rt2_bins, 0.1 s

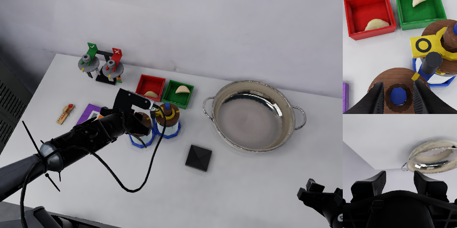R 212 -331 212, 67 -11 -73, 16 99 -1, 54. L 337 159 160, 65 -15 -74, -24 -97 -2, 24. Camera 22 -10 796, 47 10 -88, 20 -98 0

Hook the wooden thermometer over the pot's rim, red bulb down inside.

0 128 128 128 128 128 128 116 123 130 134 127 129 131 192
